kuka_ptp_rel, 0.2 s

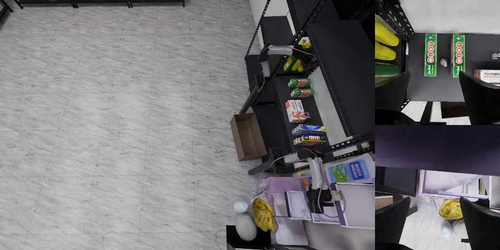R joints -92 94 87 -90 -57 -97, 113 -674 213, 84 3 -54, 3 -100 -2, 87. L joints -20 59 76 -52 -17 -12, 275 344 298, 83 1 -56, 1 -100 0, 87. Camera -775 -710 1487, 0 40 -92, 100 -1 0

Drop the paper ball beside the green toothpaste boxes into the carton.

R: PTP_REL {A1 -0.23, A2 0.22, A3 -1.09, A4 1.37, A5 -0.70, A6 0.35}
R: GRIP(66.0)
L: PTP_REL {A1 0.00, A2 0.02, A3 0.00, A4 0.00, A5 0.13, A6 0.12}
L: GRIP(78.0)
